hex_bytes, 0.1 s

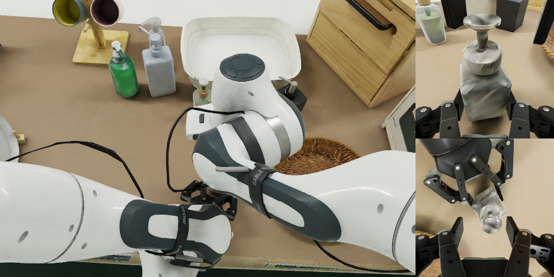R 69 734 363, 0 100 -1, -68 1 73, 61. L 61 823 361, 36 42 83, 92 0 -39, 53. Camera 851, 3 86 52, 100 -4 0

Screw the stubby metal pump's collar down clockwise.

7FF8018278008008004ED800800800800800800D5D
